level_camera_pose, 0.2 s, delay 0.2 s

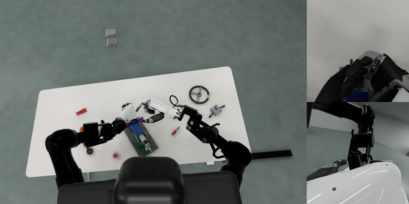R -78 891 336, -88 -5 -48, -43 -35 83, 43, tips -36 113 223, -29 172 204, -40 120 159, -60 125 150, -80 130 142. L -174 1142 440, -19 95 27, 83 1 55, 31, tips 36 120 224, 31 168 207, 41 123 159, 61 128 151, 82 135 145. Camera 1224, -1 91 41, 100 2 0
R481723334412495452457465583043t500500500i500500500m500500500r500500500l500500500 L456785360481595527583501555031t500500500i500500500m500500500r500500500l500500500

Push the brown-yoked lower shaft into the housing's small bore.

R481723334412495452457465583045 L458785359482595527585501553000
